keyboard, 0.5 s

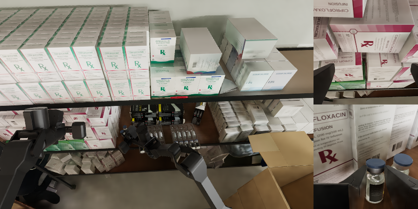R -187 806 485, -80 30 52, 55 0 84, 16. L -361 564 375, -2 65 76, 100 1 2, 86. Camera 853, 0 75 66, 100 0 0

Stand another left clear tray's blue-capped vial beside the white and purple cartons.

R> r3 w1 z14
